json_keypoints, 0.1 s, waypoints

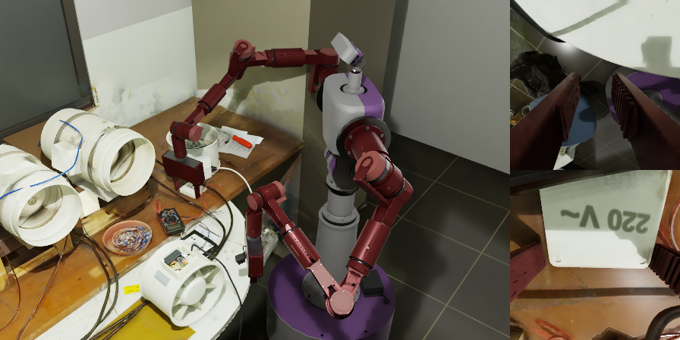R 586 -95 17, -7 -8 -99, -78 63 0, 91. L 382 392 31, 2 -1 -100, -2 -100 1, 26. Camera 503 1560 1235, -9 -82 -56, -99 11 0
{"right": {"points": [593.4, -86.1, 136.9, 628.7, -130.5, 17.4, 542.4, -60.4, 17.6]}, "left": {"points": [379.7, 393.5, 150.6, 381.1, 369.0, 30.9, 382.1, 415.1, 30.3]}}

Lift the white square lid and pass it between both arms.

{"right": {"points": [594.0, -86.1, 137.0, 626.7, -129.3, 17.6, 545.4, -61.8, 17.7]}, "left": {"points": [379.3, 393.6, 150.7, 380.9, 369.2, 30.9, 382.0, 416.1, 30.6]}}
